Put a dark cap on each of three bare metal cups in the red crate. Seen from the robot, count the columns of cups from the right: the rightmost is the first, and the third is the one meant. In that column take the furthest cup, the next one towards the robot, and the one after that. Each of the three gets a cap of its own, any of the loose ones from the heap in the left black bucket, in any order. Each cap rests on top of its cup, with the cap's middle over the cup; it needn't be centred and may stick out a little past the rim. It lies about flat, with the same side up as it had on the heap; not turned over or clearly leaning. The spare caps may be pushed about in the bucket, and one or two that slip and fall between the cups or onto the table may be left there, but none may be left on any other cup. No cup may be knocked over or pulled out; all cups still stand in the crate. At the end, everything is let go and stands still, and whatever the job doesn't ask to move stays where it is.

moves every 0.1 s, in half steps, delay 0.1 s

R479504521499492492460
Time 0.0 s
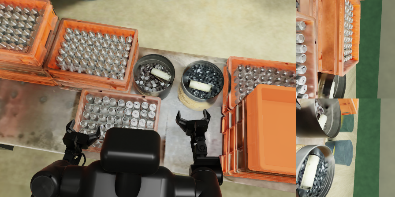C570 R552769336493525597600500507107e554753198 L437770322522526594597499478107e412728189

R458508544498484484460
R467502537499488490460e565518544
R467498537497488492461e568516553
R454508545494482485473
R445502556494480485485
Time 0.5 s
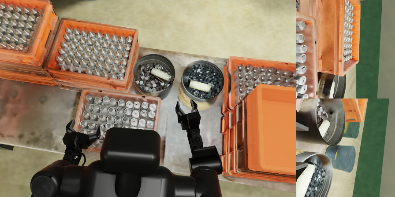C570 R544771344486530594598491517048e564757207 L437770322522526594597499478107e412728189

R465498539497488490500
R465496539497488490500
R456508546488484489500
R447502558488482487500
R467492539497490492500
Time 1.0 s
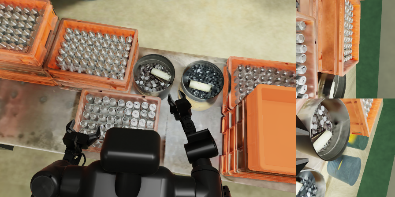C570 R533773355478540589593483531039e569763227 L437770322522526594597499478107e412728189

R467494537493488493500
R458508544483484490500
R457498552484484490500
R455494555483484490500
R449500555478482489500
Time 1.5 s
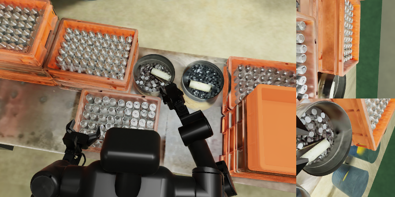C570 R524776365471553580587481545039e570764250 L437770322522526594597499478107e412728189

R464492543487486492500
R467492541485486492500
R463504541476480489500
R462496548476476487500e509434622
R470494545476476487500
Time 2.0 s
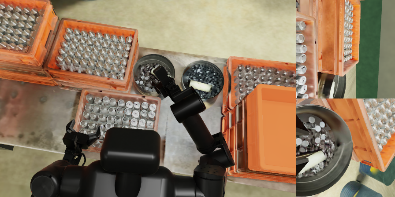C570 R514778374464570562577485562039e570756276 L437770322522526594597499478107e412728189

R481494539478474487500
R484496532480472487500
R492496527482470486500
R493496523484470486500
R500496518488468486500
